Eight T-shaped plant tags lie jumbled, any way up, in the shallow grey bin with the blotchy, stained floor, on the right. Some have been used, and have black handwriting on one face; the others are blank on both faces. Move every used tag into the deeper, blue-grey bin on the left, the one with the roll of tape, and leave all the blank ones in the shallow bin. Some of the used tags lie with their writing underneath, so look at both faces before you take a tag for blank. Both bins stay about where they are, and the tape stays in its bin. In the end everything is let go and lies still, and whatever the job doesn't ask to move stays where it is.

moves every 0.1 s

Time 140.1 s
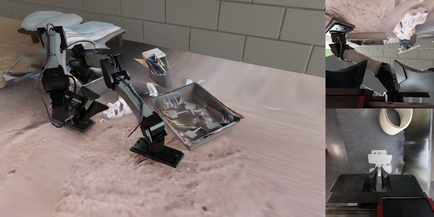C534 R390679578456575549552477582009 L436651484561568541450493586087

R503512521508503499491
R504511522508504499491
R504512522507504499491
R504512521507504499491
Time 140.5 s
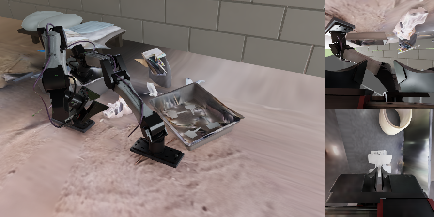C534 R390680579456575550552476582009 L436651484561568541450493586087

R503510519507503499491
R502504517506502500491
R502498514506502501491
R502499510504501501491
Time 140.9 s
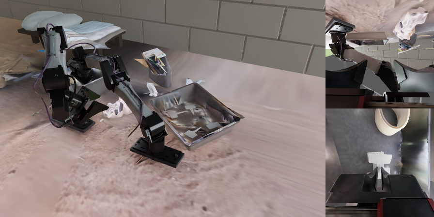C534 R390681583457572555553471580009 L436651484561568541450493586087

R501500506
R501503500
R500505496
R499506494
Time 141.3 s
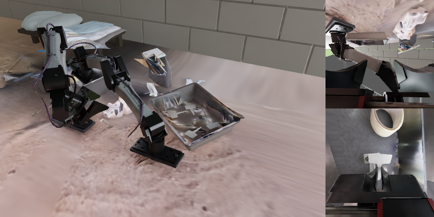C534 R391681584457571557554470579009 L436651484561568541450493586087

R499502495
R498501496
R499500496
R499501496
R500501497
R500500497
R500501497
R501501497498500499520
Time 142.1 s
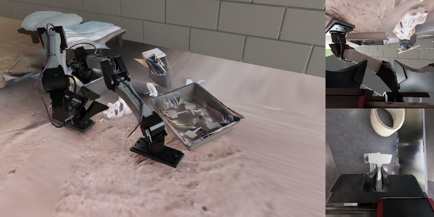C534 R391681584458571557554470579010 L436651484561568541450493586087

R501501498498500499520
R501500498499500499517
R499498500
R498496502
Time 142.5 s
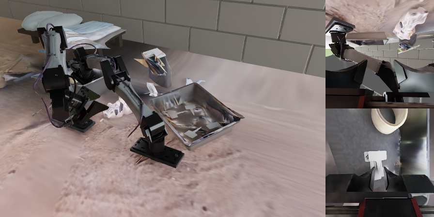C534 R392682583459573555553470579028 L436651484561568541450493586087

R499496502
R499496502
R500474500503500503500
R501452498504500504500
R504432494506500505500
R506411491508500506500
